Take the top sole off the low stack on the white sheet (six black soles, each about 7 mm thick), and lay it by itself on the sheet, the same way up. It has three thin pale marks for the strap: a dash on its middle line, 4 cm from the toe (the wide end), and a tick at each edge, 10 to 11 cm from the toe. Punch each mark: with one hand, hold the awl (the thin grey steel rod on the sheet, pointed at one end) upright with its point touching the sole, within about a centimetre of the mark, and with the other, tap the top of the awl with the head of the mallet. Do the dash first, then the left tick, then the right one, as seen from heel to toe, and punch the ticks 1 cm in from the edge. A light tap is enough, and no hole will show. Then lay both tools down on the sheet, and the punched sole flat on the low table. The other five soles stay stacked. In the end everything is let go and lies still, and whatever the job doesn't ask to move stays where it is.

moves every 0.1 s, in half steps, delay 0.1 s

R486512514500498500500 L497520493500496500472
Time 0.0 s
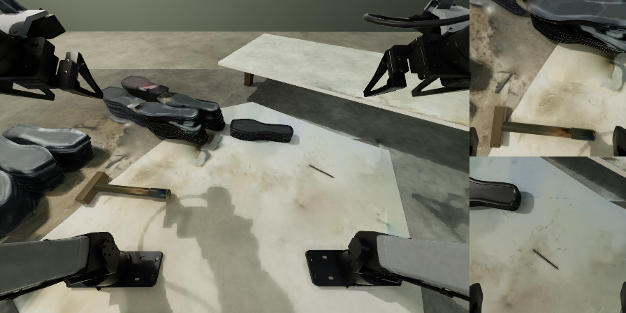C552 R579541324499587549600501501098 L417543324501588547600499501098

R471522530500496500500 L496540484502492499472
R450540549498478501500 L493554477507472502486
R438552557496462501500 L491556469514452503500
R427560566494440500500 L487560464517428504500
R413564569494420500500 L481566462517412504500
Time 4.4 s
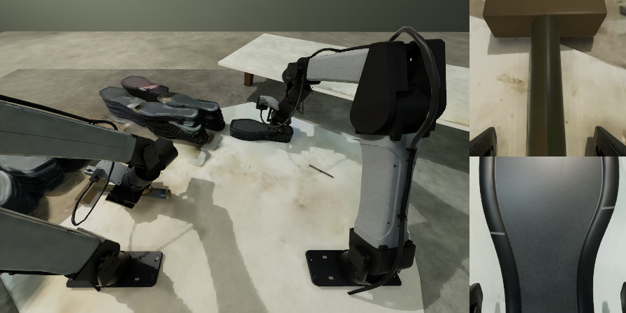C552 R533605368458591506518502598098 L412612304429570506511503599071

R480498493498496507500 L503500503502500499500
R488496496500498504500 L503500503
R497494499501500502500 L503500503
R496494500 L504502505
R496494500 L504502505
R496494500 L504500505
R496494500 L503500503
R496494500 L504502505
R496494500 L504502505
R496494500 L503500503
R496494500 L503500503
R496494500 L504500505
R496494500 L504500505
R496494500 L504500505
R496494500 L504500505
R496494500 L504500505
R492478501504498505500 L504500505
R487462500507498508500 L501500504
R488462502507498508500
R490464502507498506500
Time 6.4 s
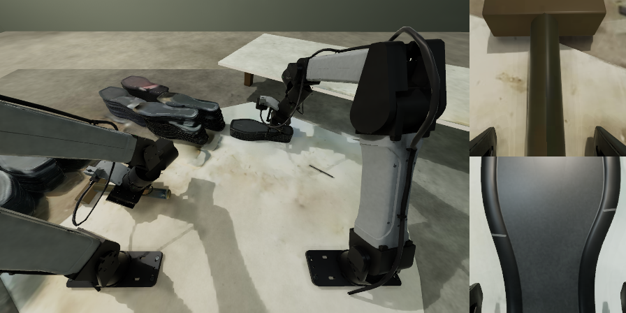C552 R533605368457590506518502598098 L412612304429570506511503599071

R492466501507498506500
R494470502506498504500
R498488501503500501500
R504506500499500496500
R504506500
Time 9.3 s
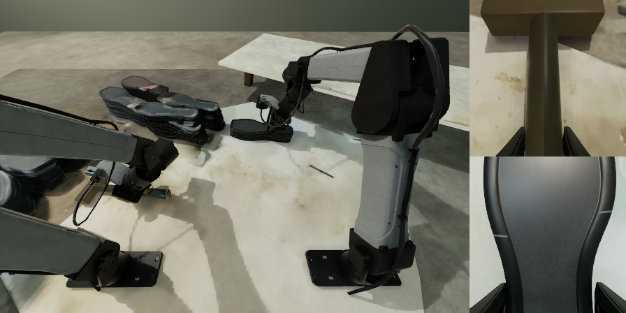C552 R533604368457590507518501598062 L412612304429570506511502599027

R504510500
R504484505501500497490 L504474511506500498490
R503456507 L508450522511500496490
R502422512507500497490 L508434522512500498490
R501398521516500498490 L504428516512500498490
R502418516517500500490 L499448509508500499490
R501436515517500500490 L499468509508500499490
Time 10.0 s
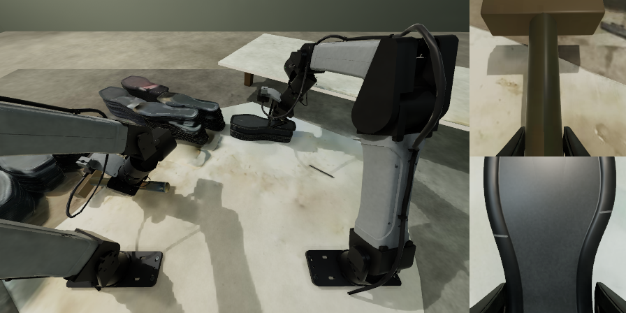C552 R533596367458591505518503598062 L414604306431572508511500599027

R498476507506500500490 L496492495501502502490
R496512501498500501490 L492506479493502505490
R496512501 L490506480493500505490
R496512501 L490506480493500505490
R498510501 L491504482493500505490
R498512501 L491504482494500507490
R496510501 L491504482494500507490
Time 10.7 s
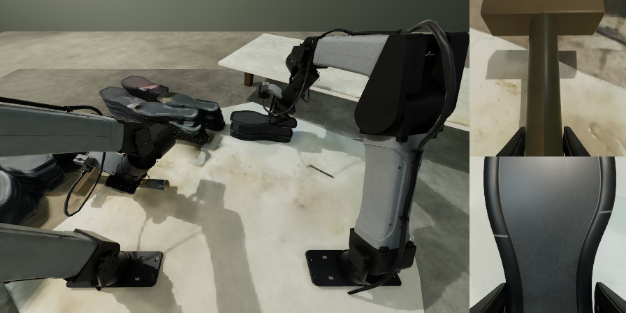C552 R533593368458590507518501598061 L414603307431572509511499599027

R498510501 L491504482494502507490
R496510501 L491502482495502504490
R496510501 L491502482495502504490
R498510501 L492502484496500506490
R498510501 L492500484496500506490
R498512501 L492500484496500506490
R496510501 L492502484495502504490
R496512501 L490502485495502504490
R498510501 L492500484496502506490
R498512501 L492500484496502506490
R496510501 L492502484495502504490
R492478495501498502490 L492502484495502504490
R487444488505498502490 L492502484496502506490
R483446460505500502490 L492500484496502506490
R477446438508504504490 L492502484496502506490
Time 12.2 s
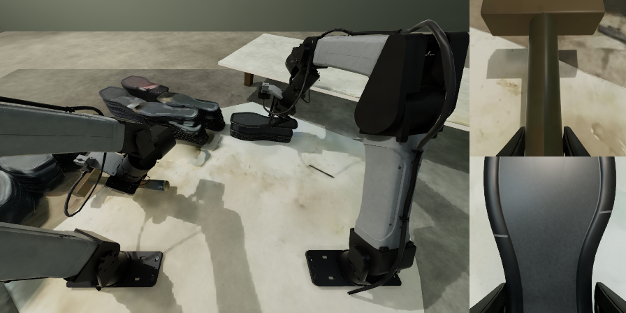C552 R533593365458591504517503598061 L414603306431572508511499599027

R479468403506510500490 L492500484496502506490
R481496387504516499490 L492500484495502504490
R483536380499520496490 L490502485495502504490
R487560385497522497490 L492500484496502506490
R491576407497522497490 L492500484496502506490
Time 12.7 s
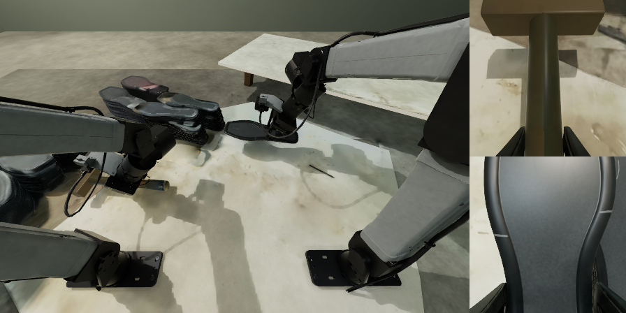C552 R528593345457590511521498598061 L414603306431572508511499599027

R496580427495520498490 L490500485496502506490
R501582452494516496490 L492500484495502504490
R504582466492512495490 L492500484496502506490
R504564482493508494490 L492500484496502506490
R502552489494506496490 L492500484496502506490
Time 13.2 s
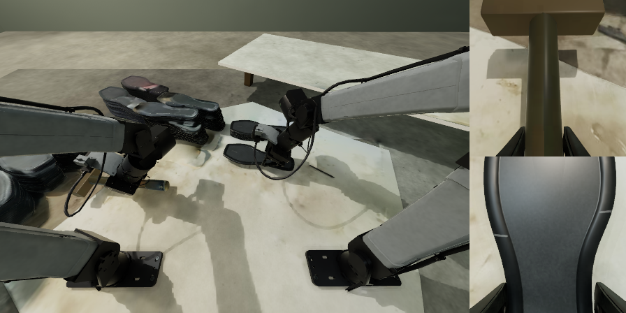C552 R526609332458590513529499596061 L414603306431572508511499599027

R504538492494504496490 L490500485496502506490
R504526494494504496490 L490500485496502506490
R503518497496504495490 L491498488
R503516497497504497490 L492498490
R502510499 L492498490
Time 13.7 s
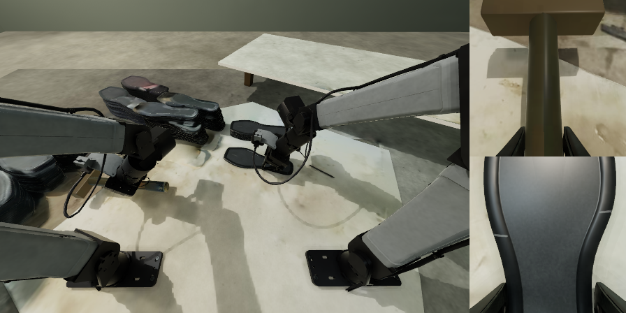C552 R527613332459590513530500595061 L413604305431572507511500599027

R502504499498504501490 L493496494
L494494496
L494494496
R502504499 L495494498
R502504499 L497496497
L497496497
L497496497
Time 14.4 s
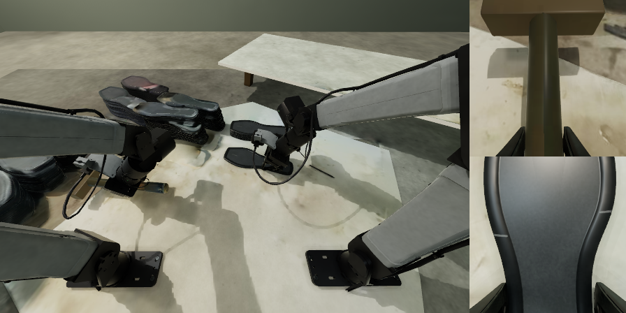C552 R527613332459590513531500595061 L413604305430571507511501599027

L494496496
L494496496
L495494498
L497494499
L497494499
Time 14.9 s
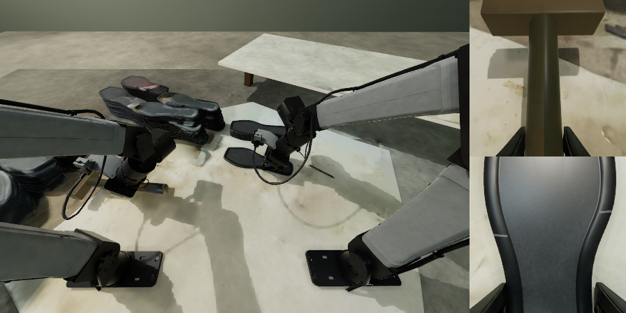C552 R526613332459590513531501595061 L413604304430571507511502599027

L498496501
L498496501
R500500500500500500534 L498496501
R500498500500500500534 L498496501
R499500498497500499526 L498496501
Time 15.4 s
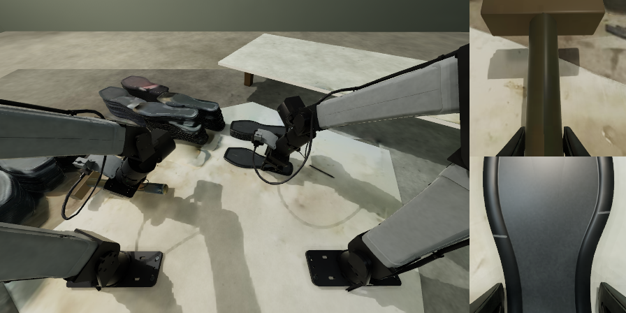C552 R526613332459590513532500595080 L413604304430571507511502599027

R501500497 L498496501
R504460511506500498500 L498496501
R505422524511502496500
R524394529512508487500
R542376533513514478500
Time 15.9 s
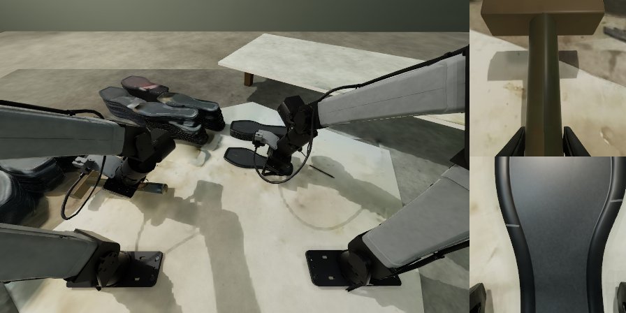C552 R528610330461592509532504595094 L413603304429570507511501599027

R584398518502524461460
R618422511495532448460
R646454507487536437465
R658472505480538431484
R656482505479534438493
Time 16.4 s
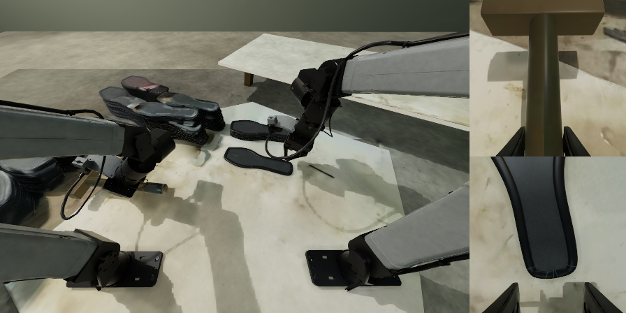C552 R546595327489599502548503588042 L413603304429570507512501599027

R650490501479528444500
R630494498491516459500
R612496496499504470500
R581508495500496483500
R559518491498492488500
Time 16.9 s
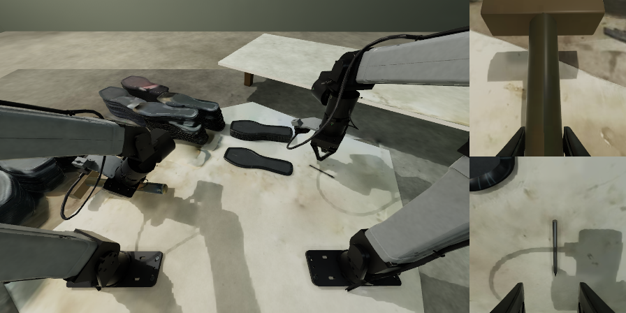C552 R570596325515598489563499577039 L413603304429570507512501599027

R533506496502490493500
R518496497502490493500
R508498493497494497500
R502502489491498499500
R502502489493498498500
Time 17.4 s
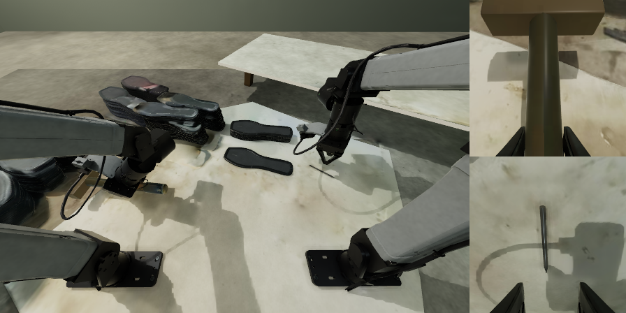C552 R575599325517598488562499578039 L413603304429570507512501599027

R504502492493496498500
R504502492495496498500
R504502492495496498500
R504502492495496498500
R504502494495496498500
R504502494495498498500
R504500494
R504500494
R503500497
R503500497
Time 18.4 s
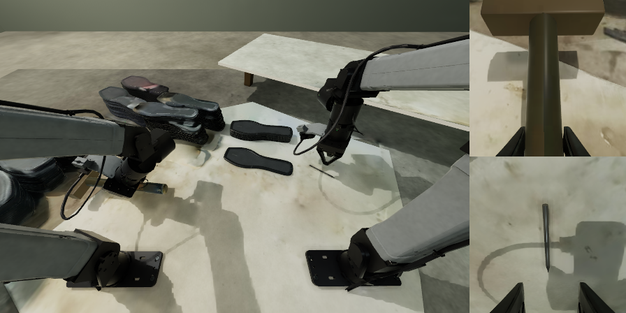C552 R575599324517598487562499578039 L413603304429570507512501599027

R503500497
R503500497
R503500497
R503500497
hold
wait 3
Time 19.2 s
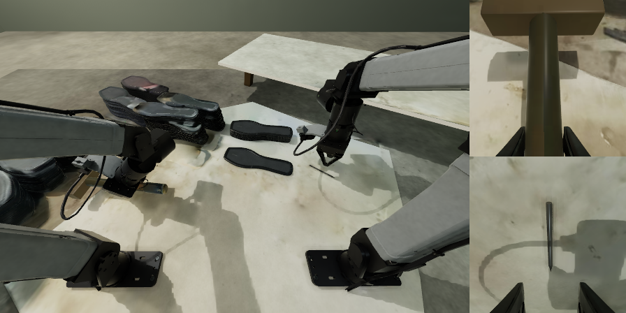C552 R575599323517597486562501578039 L413603304429570507512501599027

R503498503
R502522506502496499500
R501546508504494500500
R501568502
R500578489
R502566489
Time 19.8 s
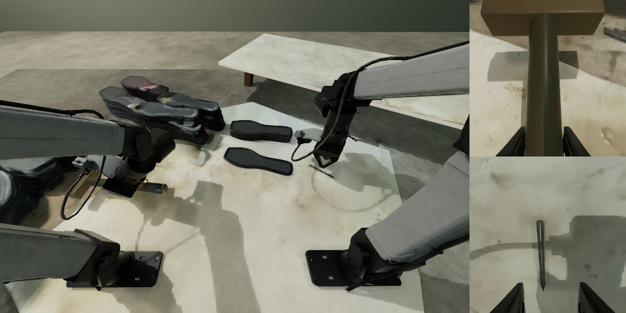C552 R575607325517598489561498580039 L413603304429570507512501599027

R502550489
R501528491
R502514493
R500508496
R501508497
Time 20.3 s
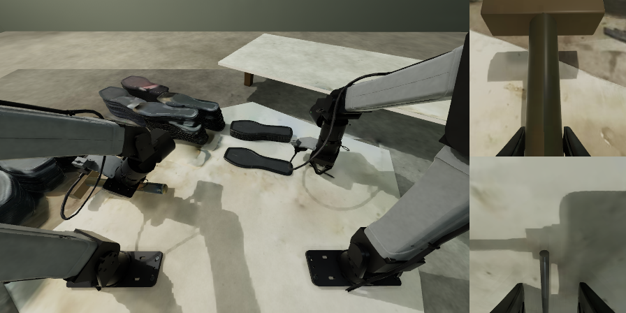C552 R575614324517598487560500580039 L413603304429570507512501599027

R501506491497502499500
R501506487496504500500
R502506489
R501506491
R501506491
R501506491
R501506491
R501506491
R501506491
R501506491
R501506491
R501506491
R501506491
R501506491
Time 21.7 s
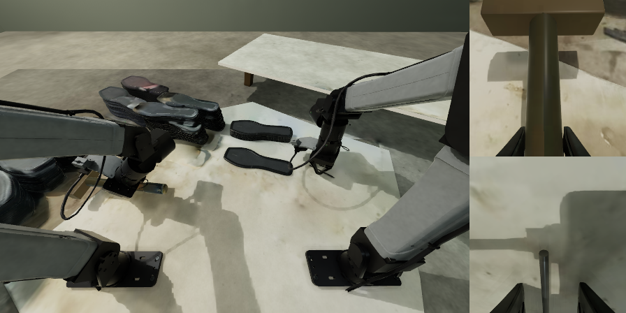C552 R575614324517598487561499579039 L413603304429570507512501599027

R501506491
R501506491497502499461
R501506491498502501461
R500506496498500501486
R499506496
R499506496
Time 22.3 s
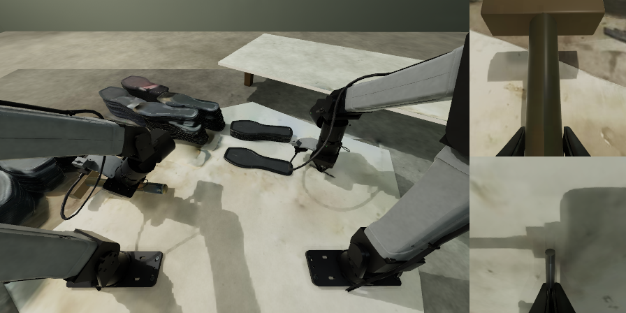C552 R575614323518597487561500579004 L413603304429570507512501599027

R499506496
R499506496
R499506496
R499474509504500500497
R500442522511500500497
R498422524511500502497
R498406541522500502497
R499416548526500501497
R497436544526500501497
R498468524513500501497
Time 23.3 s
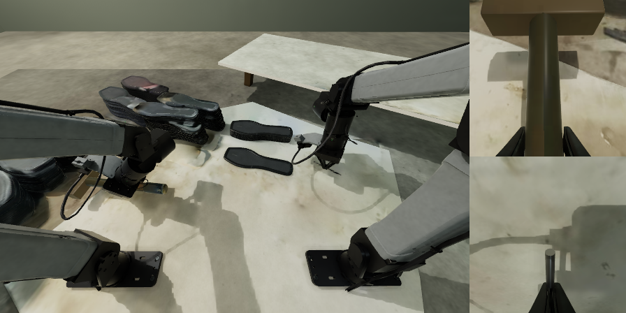C552 R575606322518597484561502579004 L413603304429570507512501599027

R498490505504500500497
R498490507
R499488509
R499486513507500502497
R499486513507500502497
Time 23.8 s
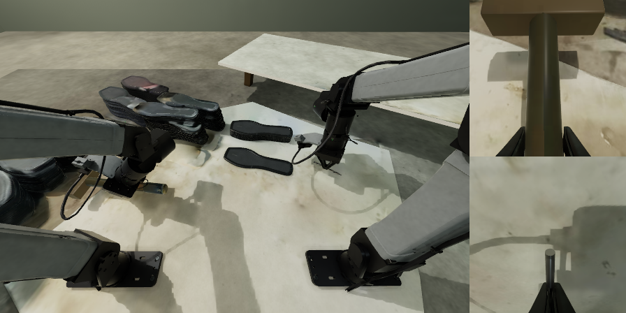C552 R575606321518597483562502579004 L413603304429570507512501599027

R499486513507500502497
R499486513507500502497
R499486513507500502497
R499486513507500502497
R499486513506498500497
R499486513506498500497
R499486513506498500497
R499486513506498500497
R499486513506498500497
R500488511
R498492505
R499494503
R499494503
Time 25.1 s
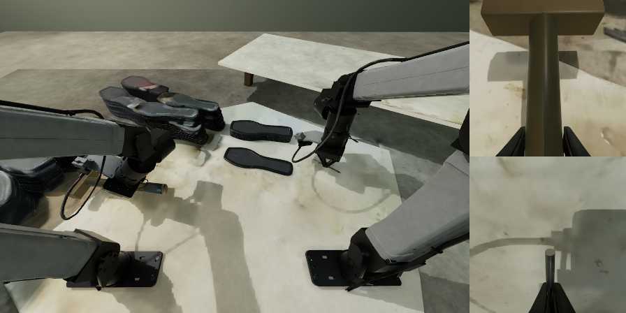C552 R575605323518597485562501579004 L413603304429570507512501599027

R499496503
R499496503
R499496503
R499496503
R499496503
R499496503
R499496503
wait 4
R487466511508500504497 L510476505503500497490
R473432525515498505497 L522450509504500494490
R447432529525496521497 L540438521510498475490
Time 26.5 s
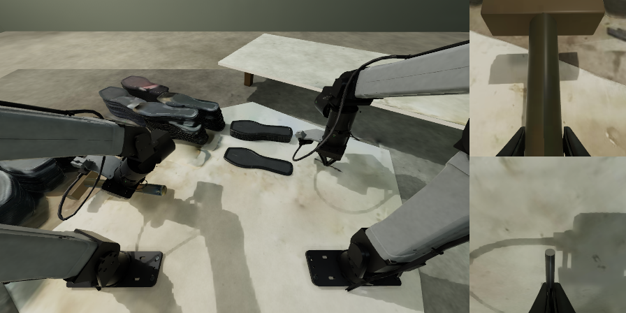C552 R575602323518597486561500579004 L413602303429570505512505599027

R419454522530494534497 L556438536518498457490
R390478516533490554497 L573444535517502436490
R371492514535486566497 L584450530515510422490
R365500504533482577497 L591452532516520413490
R363504498531480582497 L596454532519530409490
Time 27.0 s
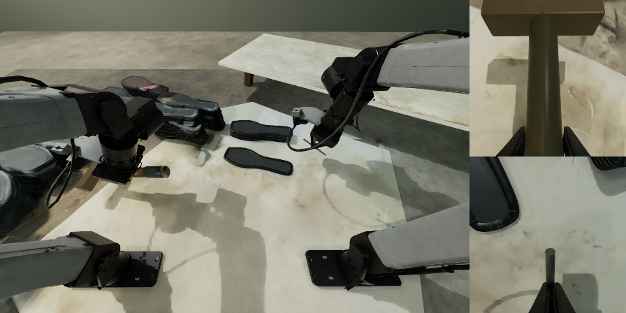C552 R560591332494598518557489581004 L423590307453587515512489599027

R363504494530478585497 L596464528519540409490
R364502489528476586497 L598472521520546411490
R361500484524474587497 L599468518524554416490
R362500479519474589497 L600466516529560418490
R360510474510474590497 L599464514535566423490
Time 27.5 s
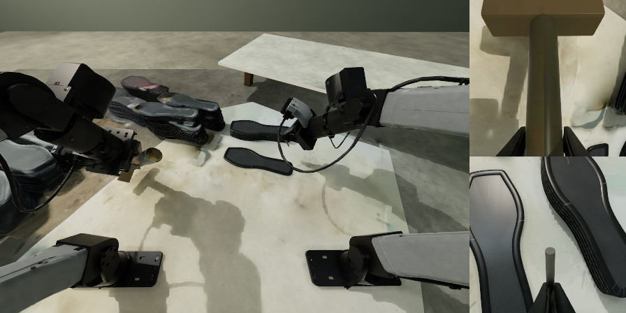C552 R537588340445570547551483584004 L436584311506594534517466592027

R360524469501472587497 L599458514540570425490
R371544465486474576497 L600456511543574428490
R385558462472476562497 L599456512546574429490
R400554480468486540497 L598448510551576432490
R407548503468496523497 L596440506554576435490
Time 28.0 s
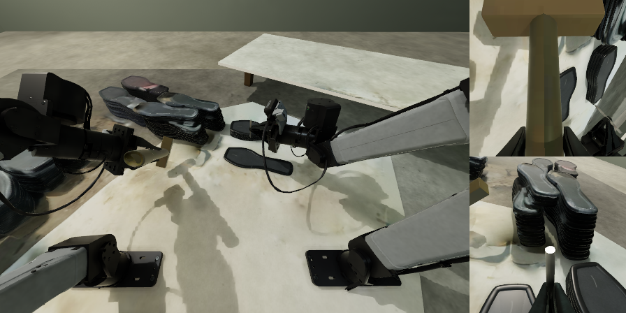C552 R510583342414520546543483589004 L450580316554572544527436572027

R433550510474502510497 L597432502558578438490
R458548518483506506497 L597428496560578439490
R483544513486508503497 L595428492560578443490
R492538507485506501497 L595428486557578447490
R502540493484502497497 L585434483545568455490
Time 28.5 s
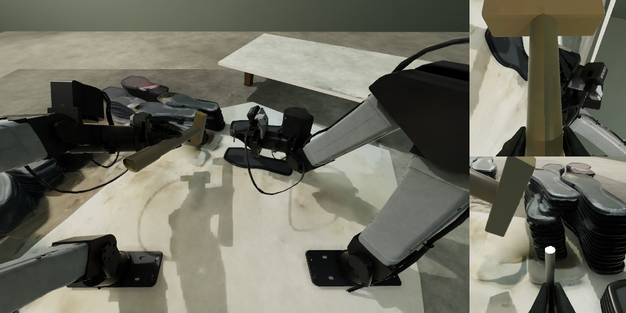C552 R499589344411517543542494590004 L466571322588535533526408528027

R507552480480500497497 L576444480532558460490
R505550479480500497497 L574472487514538474490
R505550479482500496497 L573500494494522483490
R506548481482500496497 L552530491479512491490
R504546482483500496497 L526546496479504495490
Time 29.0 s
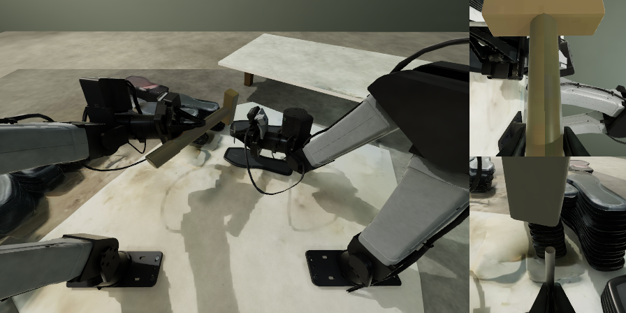C552 R500590344412518543543495590004 L482564323598513515514401497027

R504544483484500497497 L507536497482500498490
R503540484487498499497 L503524497487500499490
R503534486487498499497 L503510497490504497490
R503530486489498500497 L503498497492508496490
R501528487489498500497 L502498495494508496490
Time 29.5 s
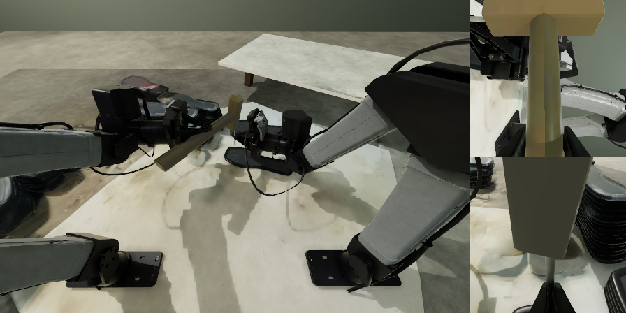C552 R500592343412520543543497590004 L484567323598513515513401501027

R501528485489498500497 L503496497495508498490
R501528485489498500497 L502496495495508498490
R503528486489498500497 L503496497495508498490
R501526487489500500497 L503496497497508497490
R501526487491500499497 L503496497497508497490
R502526489491500499497 L503496497497508497490
R502526489489500500497 L503496497497508497490
R502526489489500500497 L503496497497508497490
R502526489491500499497 L503496497497508497490
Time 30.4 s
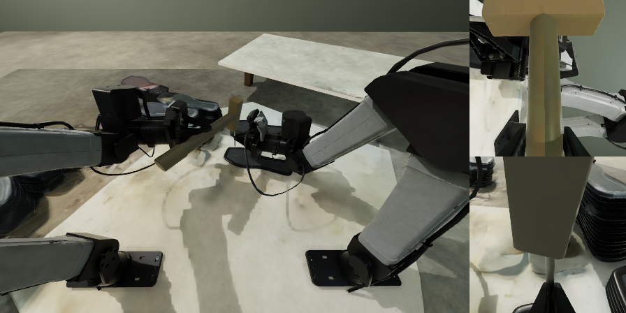C552 R500592343412521543543498590004 L484567323598513514513401502027

R502524489491500499497 L502494495497508497490
R502524489491500499497 L500494496499506498490
R502524489492500501497 L501494497
R502522489492500501497 L499494498
R502524489492500501497 L500496500
